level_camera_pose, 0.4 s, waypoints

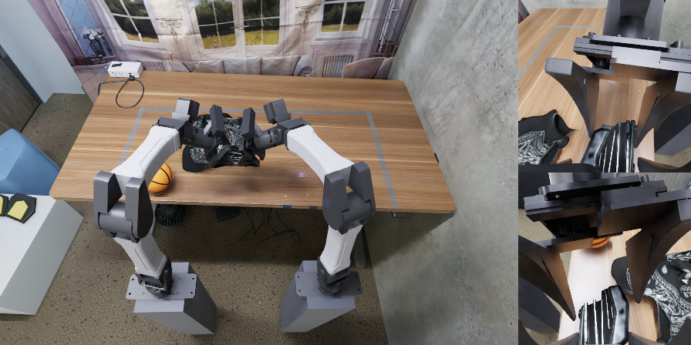R -36 727 548, -84 54 7, 5 -5 100, 53. L -80 718 553, 82 54 19, 19 7 -98, 74. Camera 887, 2 83 56, 100 -3 0
R491682387416554507505495600053 L480679388582554519519507402074

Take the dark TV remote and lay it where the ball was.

R494681387415553506504494600040 L473674386581555523523506403074
